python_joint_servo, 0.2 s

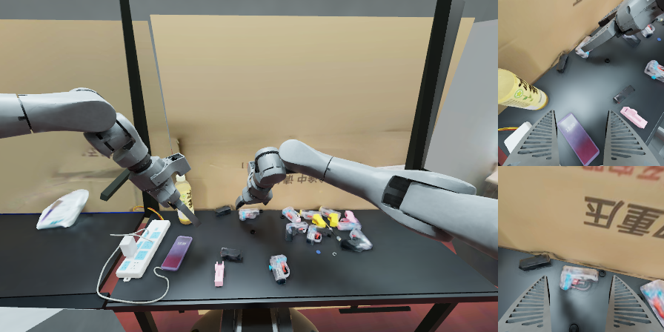R joints -23 -23 -70 -83 109 -42 -60, 412 18 76, 55 14 -82, 24 -97 0, 108. L joints -16 74 102 -115 -82 62 -10, 270 223 143, 28 -29 -92, -72 -69 0, 92. Base. Camera -243 26 589, 89 0 -46, 1 -100 1
right.servo_j([-0.394, -0.403, -1.220, -1.452, 1.901, -0.734, -1.052])
right.gripper.move(0.108)
left.servo_j([-0.273, 1.283, 1.788, -2.009, -1.426, 1.082, -0.183])
left.gripper.move(0.092)
base.move(0.000, 0.000, 0.000)

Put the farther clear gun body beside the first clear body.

right.servo_j([-0.370, -0.394, -1.268, -1.433, 1.929, -0.694, -1.058])
right.gripper.move(0.109)
